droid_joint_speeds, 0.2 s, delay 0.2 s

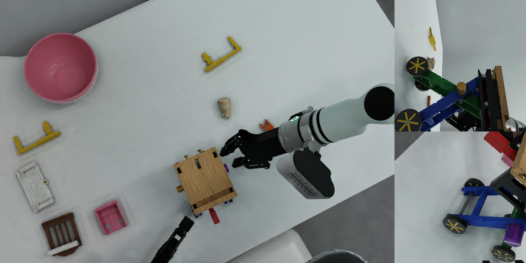R joints 37 74 -169 -88 138 7 221, 285 -102 63, 22 61 -76, 78 36 51, 29. L joints -2 -115 143 23 5 85 -103, 208 38 127, 45 -89 0, -1 0 100, 41. Camera 171 35 949, 21 -11 -97, -47 -88 0

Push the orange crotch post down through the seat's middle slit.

[0.19, 0.00, 0.12, -0.21, -3.24, 0.39, 3.18, 0.52, 0.00, 0.00, 0.00, 0.00, 0.00, 0.00, 0.00, 0.34]
